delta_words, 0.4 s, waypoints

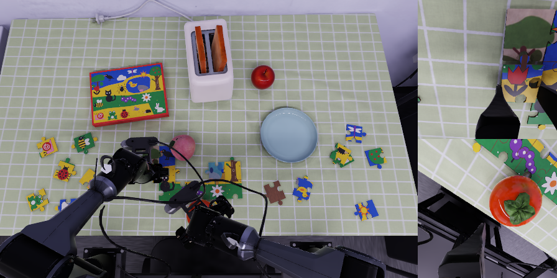R -8 764 -30, 1 100 -1, 79 -1 62, 99. L -181 828 97, 0 100 -1, 100 0 4, 49. Camera 848, 0 97 25, 100 0 0

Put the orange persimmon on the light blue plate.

R left 11 down 36 away 12 cw 1 open 1 L right 1 down 4 away 1 tipaway 0 close 6
